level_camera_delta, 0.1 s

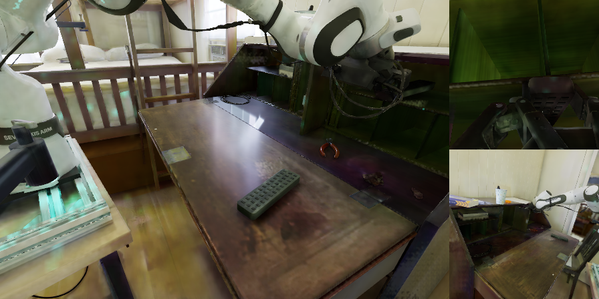R 444 145 600, 65 71 26, -35 -2 94, 47. Camera 288, 0 47 88, 100 0 0

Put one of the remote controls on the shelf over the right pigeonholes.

R502502498499500500466
